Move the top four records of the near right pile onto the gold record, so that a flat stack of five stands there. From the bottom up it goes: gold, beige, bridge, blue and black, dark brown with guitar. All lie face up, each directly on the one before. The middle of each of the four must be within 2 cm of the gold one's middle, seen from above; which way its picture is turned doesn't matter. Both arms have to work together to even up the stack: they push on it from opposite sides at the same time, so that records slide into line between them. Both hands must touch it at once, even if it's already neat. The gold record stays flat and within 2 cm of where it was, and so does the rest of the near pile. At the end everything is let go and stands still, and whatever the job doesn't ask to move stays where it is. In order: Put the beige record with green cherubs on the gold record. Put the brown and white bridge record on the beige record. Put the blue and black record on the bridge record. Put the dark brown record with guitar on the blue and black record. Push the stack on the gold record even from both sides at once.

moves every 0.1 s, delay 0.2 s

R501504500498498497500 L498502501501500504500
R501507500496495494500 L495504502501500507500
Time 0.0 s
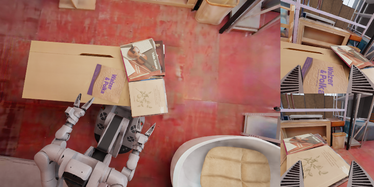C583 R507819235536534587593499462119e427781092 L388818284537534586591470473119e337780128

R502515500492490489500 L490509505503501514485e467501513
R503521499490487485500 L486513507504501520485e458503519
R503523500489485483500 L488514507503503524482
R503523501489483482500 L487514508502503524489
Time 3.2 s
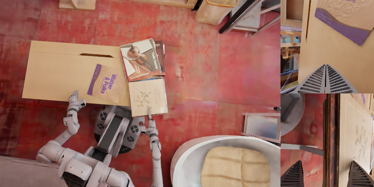C583 R513874248492566575492425566119e508786106 L352851300483564575515577437000e312804183

hold
hold
hold
hold
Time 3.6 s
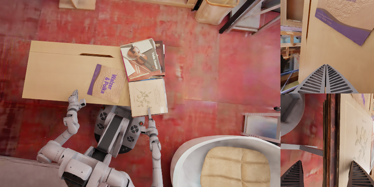C583 R513874248492566575492425566119e507786105 L352851300483564575515577438000e312805183

R500503496
R500505493
R502505487
R503504481
R504503478
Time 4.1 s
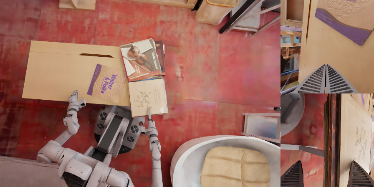C583 R512874246491565575492424565120e507785104 L352851300483564575515577438000e313805182

R503503478
R501503479
R501503479
R502503479
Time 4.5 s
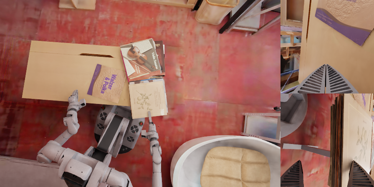C583 R514874239491565575492424565120e504782099 L352851300483564575514577438000e313805182

R502503479
R502502479
R502501480
R502501487
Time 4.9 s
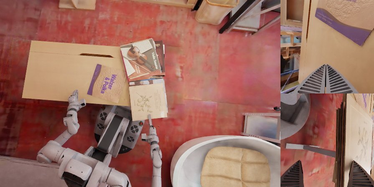C583 R514874232491565575492424565120e502779095 L352851300483564575514577438000e313805182

R501490492
R502477495
R500482498
R498497498
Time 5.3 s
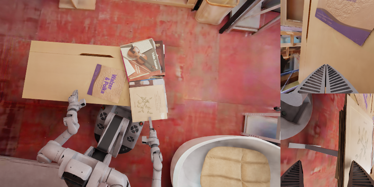C583 R515870228492566575492425566120e500777092 L352851300483564575514577438000e313805182

hold
hold
R500500500
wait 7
R500500506506500501490
R500499513513501501490
R502498515516501501476
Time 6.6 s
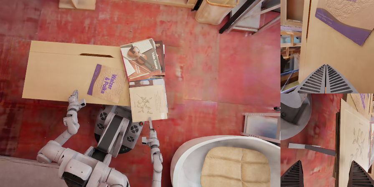C583 R514869228491563577493423563114e498777091 L352851300483564575514577438000e313805182

R503496516516501501480
R504494514516501502473
R503492514516501502481
R503492512516501501472
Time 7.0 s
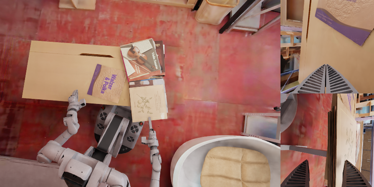C583 R513868233491544590495410543077e495783093 L352851300483564575514577438000e313805182

R503490511517500501481
R504489508517500501473
R505488508517500502482
R504489507517501502473
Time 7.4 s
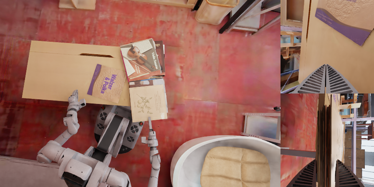C583 R513865237490521597497402521037e491792098 L352851300483564575514577438000e313805182

R504488506517501501481
R504491504509501501482
R505495504502500500492
R503488503
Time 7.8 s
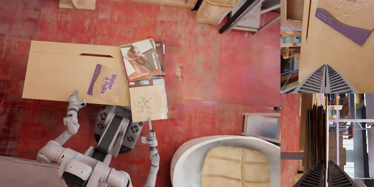C583 R513862238490501600499400501004e489800103 L352851300483564575514577438000e313805182

R503480502e497495493
R502470501e497489486
R499465500
R498478499
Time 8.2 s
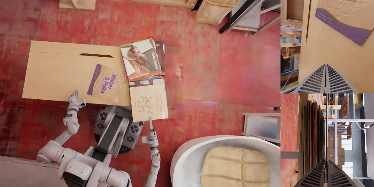C583 R514855239490501600498400501004e489798102 L352851300483564575514577438000e313805182

R498493499
R501498500
R502497501
R502497501
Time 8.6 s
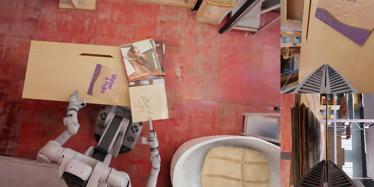C583 R513850238490501599499400501004e489795099 L352851300483564575514577438000e313805182

R502497501
R502497501
R502497501
R501498501
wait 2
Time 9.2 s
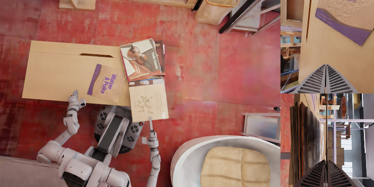C583 R514849238490501599499400501004e488795098 L352851300483564575514577438000e313805182

hold
R493498504
R485496508
R470493515501500501496
R456492521500499501496
R448491524500498500496
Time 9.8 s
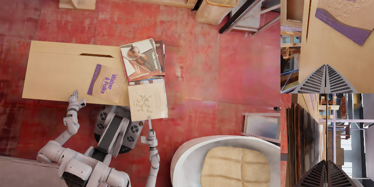C583 R508847242490500599499400500004e486796098 L352851300483564575514577438000e313805182

R448490525501498500496
R448492527
R450492529501499500496
R450493529501498500496
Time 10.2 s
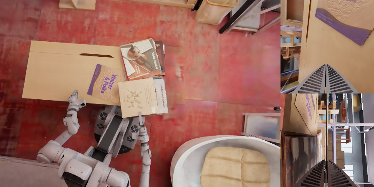C583 R486845252487501599499400501004e479799098 L352851300483564575514577438000e313805182

R450495529
R450498529501499500496
R451498530500498500496
R451499530
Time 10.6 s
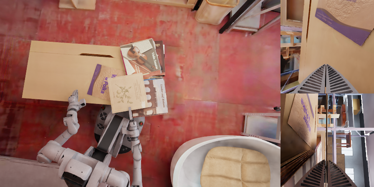C583 R464845263484501599499400501004e470805103 L352851300483564575514577438000e313805182

R451500530501499500496
R451503530501499500496
R451504530500498500496
R453508528
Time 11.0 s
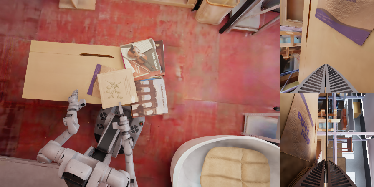C583 R443846274481502598499400502004e461811111 L352851300483564575514577438000e313805182

R455511527499499500496
R463521523497499499496
R471527519496499499496
R479532513496499499496
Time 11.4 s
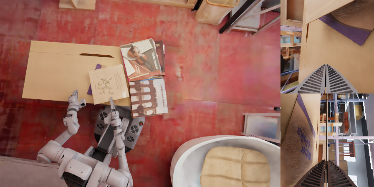C583 R425853284478505598498400505004e452815121 L352851300483564575514577438000e313805182

R484533509496499499496
R491524505497500499496
R494514502
R495507502494500498518e503501499
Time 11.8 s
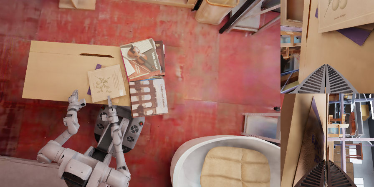C583 R420866287478512597497401512004e449817127 L352851300483564575514577438000e313805182

R495507501487499497518e504499495
R498501500485499496530
R498502497483499496519
R500500489488500497513
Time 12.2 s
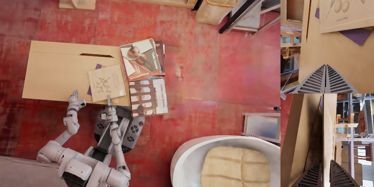C583 R420870288479528594494404527029e449817127 L352851300483564575514577438000e313805182

R501496482494500498506
R502501477496499499506
R504501477496499499500
R502488482495500499508
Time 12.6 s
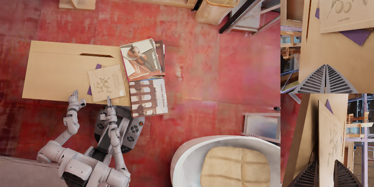C583 R421869282480540589491408539042e449815123 L352851300483564575514577438000e313805182

R500473488495500499506
R499480495
R497494498
R497502497
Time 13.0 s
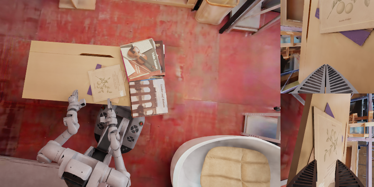C583 R422862277480545587491411544048e449814118 L352851300483564575514577438000e313805182

R497501498
R497501499
R497500499
R497500499
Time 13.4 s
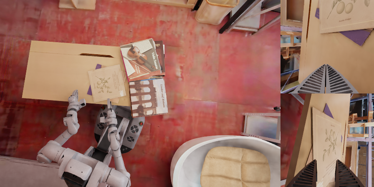C583 R422863277480545587490411544048e449813118 L352851300483564575514577438000e313805182

hold
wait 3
R507500494
R513500489
R530500478498502499510
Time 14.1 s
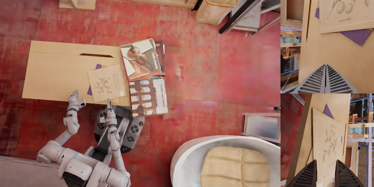C583 R422862276480545587490411544048e450813116 L352851300483564575514577438000e313805182

R541500469497503499510
R545501463496503499512
R544502461496502499508
R544502460497502500511
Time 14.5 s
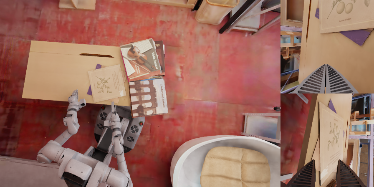C583 R437862265484548586490412547059e457808107 L352851300483564575514577438000e313805182

R543501460497502500508
R543502461496502499511
R543502462496501499509
R547503467496501500514
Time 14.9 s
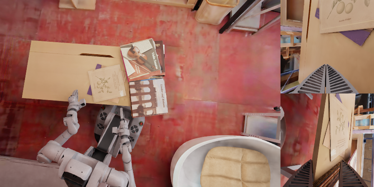C583 R456862250487552584492415552072e467798095 L352851300483564575514577438000e313805182

R549504472495502500511
R551505483494502499516
R554505492494501499512
R557507503494501499518
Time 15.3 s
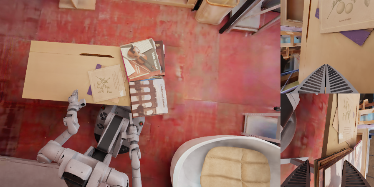C583 R477863240490558581493418557089e477790090 L352851300483564575514577438000e313805182

R557507511495501499514
R557505518496501498516
R556506519496501498511
R548507521498500498507e532507527
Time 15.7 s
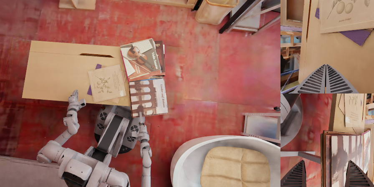C583 R499867242491565576494424564111e488792096 L352851300483564575514577438000e313805182

R542508522e528505526
R523510514
R509510507
R502509502
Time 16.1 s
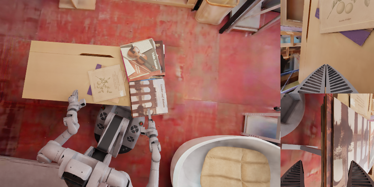C583 R514871248492567574493425566116e498795104 L352851300483564575514577438000e313805182

R503506502
R503505501
R503505499
R502504498
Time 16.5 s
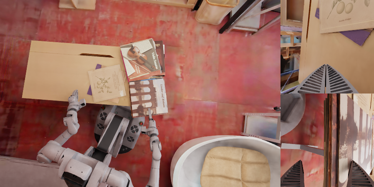C583 R514874248492566575492425566117e498796106 L352851300483564575514577438000e313805182

R502503499
R502503499
R502503498
R502503498
R502503499
R502503499
R502503498
R503503495
R503503491
R504503485
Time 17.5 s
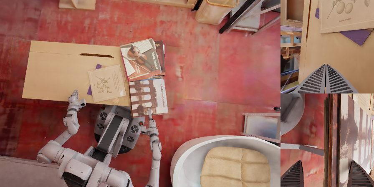C583 R514875248492565575492424565118e498795105 L352851300483564575514577438000e313805182

R504502482
R504502480
R503502480
R503501480
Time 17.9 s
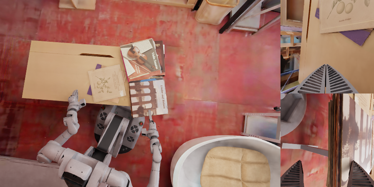C583 R515875242492566575492425565119e497793102 L352851300483564575514577438000e313805182

R503501480
R504501481
R504501481
R504502481
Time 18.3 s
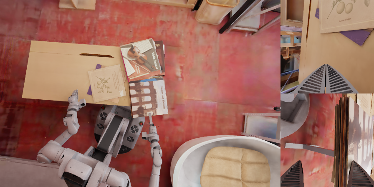C583 R515875235492566575493425565119e494790097 L352851300483564575514577438000e313805182

R503503482
R503503488
R504489493
R506474497
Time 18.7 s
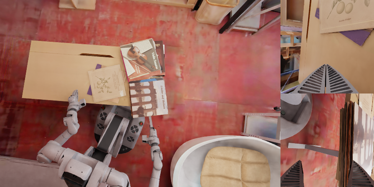C583 R515876228491566574493425566119e493787094 L352851300483564575514577438000e313805182

R501482498
R499497499
hold
R502500501
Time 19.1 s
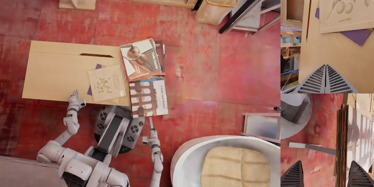C583 R516870227492566574492425566119e492784092 L352851300483564575514577438000e313805182

R500500500
hold
hold
hold
hold
